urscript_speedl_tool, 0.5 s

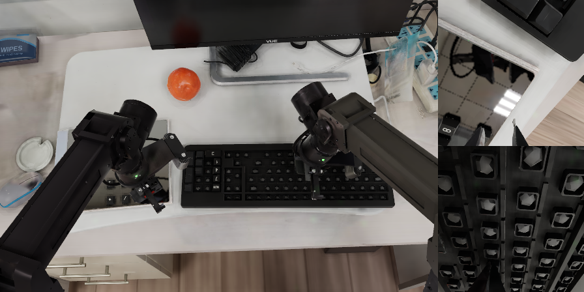R 97 843 311, -24 97 0, -2 0 -100, 0. L -215 808 265, -1 100 -4, 57 -3 -82, 24. Camera 867, -7 91 40, 100 8 0

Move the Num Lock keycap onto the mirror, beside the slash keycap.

speedl(in_tool([0.000, 0.000, 0.000, 0.00, 0.00, 0.00]), a=5) # right
rq_move(255) # right
speedl(in_tool([0.096, 0.060, -0.012, -0.01, -0.04, -0.51]), a=5) # left
rq_move(189) # left
